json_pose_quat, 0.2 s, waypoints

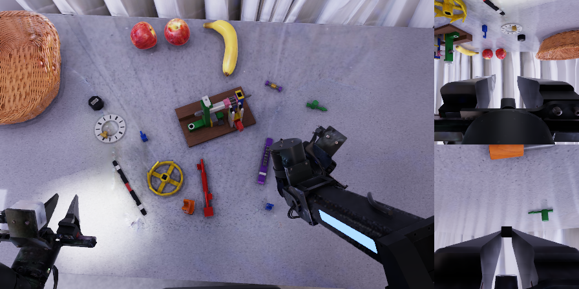R 374 -258 81, 57 -57 -59, 69 72 -2, 12. L 256 283 191, 91 -9 -40, 10 100 0, 35. Camera 156 -5 766, 34 -1 -94, -3 -100 0
{"right": {"position": [0.374, -0.258, 0.081], "rotation": [0.416, 0.329, 0.829, -0.178], "gripper": 0.012}, "left": {"position": [0.256, 0.283, 0.191], "rotation": [0.545, 0.042, 0.837, -0.025], "gripper": 0.035}}

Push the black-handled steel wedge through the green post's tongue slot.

{"right": {"position": [0.352, -0.215, 0.103], "rotation": [0.436, 0.220, 0.868, -0.093], "gripper": 0.000}, "left": {"rotation": [0.545, 0.042, 0.837, -0.026]}}
